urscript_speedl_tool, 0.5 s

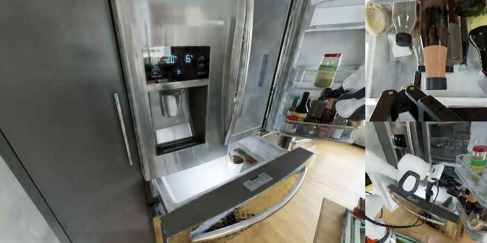R 736 224 689, 42 55 72, -87 2 49, 79. Camera 499, -1 43 90, 100 2 0

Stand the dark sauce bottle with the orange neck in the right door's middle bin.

speedl(in_tool([-0.006, -0.004, 0.002, 0.02, -0.03, 0.02]), a=5)
rq_move(26)
